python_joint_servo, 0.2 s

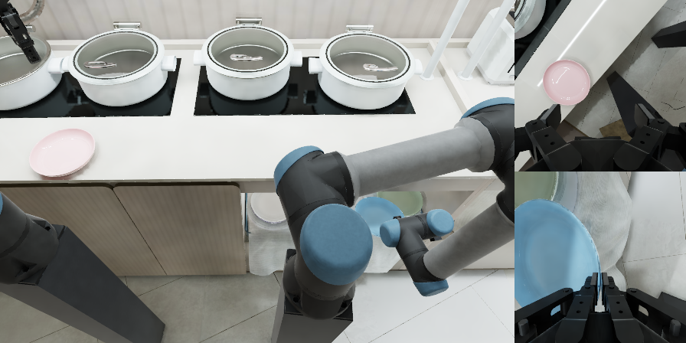R joints -251 -7 110 -192 -72 2, 339 -665 204, 28 12 -95, -91 -27 -31, 5. L joints -204 -116 117 -89 -91 18, 326 325 915, -2 0 -100, -68 -73 2, 85. Camera -243 -224 1323, 59 6 -80, 10 -99 0
right.servo_j([-4.377, -0.115, 1.913, -3.348, -1.258, 0.040])
right.gripper.move(0.005)
left.servo_j([-3.566, -2.030, 2.037, -1.560, -1.584, 0.320])
left.gripper.move(0.085)

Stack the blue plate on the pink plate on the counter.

right.servo_j([-4.435, -0.215, 2.106, -3.292, -1.307, -0.220])
right.gripper.move(0.000)
